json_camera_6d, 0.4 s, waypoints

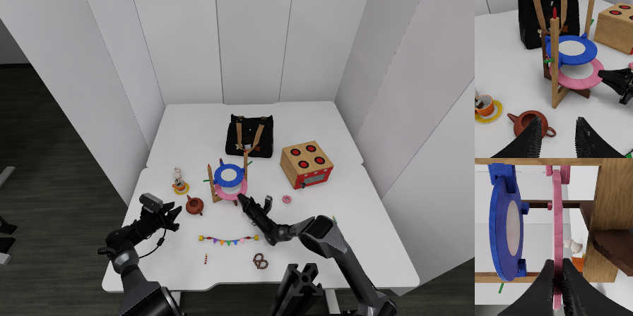R 15 170 1029, -59 -58 56, 2 68 73, 6. L -214 171 814, 47 -27 84, 86 37 -36, 26. Camera 961, -2 -68 -73
{"right": {"position": [0.015, 0.170, 1.029], "rotation": [0.805, -0.448, 0.390, 0.022, 0.679, 0.734], "gripper": 0.006}, "left": {"position": [-0.214, 0.171, 0.814], "rotation": [0.213, -0.890, -0.402, 0.858, 0.367, -0.359], "gripper": 0.026}}

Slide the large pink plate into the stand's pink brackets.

{"right": {"position": [0.014, 0.167, 1.033], "rotation": [0.804, -0.447, 0.391, 0.033, 0.692, 0.721], "gripper": 0.000}, "left": {"position": [-0.214, 0.171, 0.813], "rotation": [0.206, -0.891, -0.403, 0.857, 0.364, -0.365], "gripper": 0.027}}
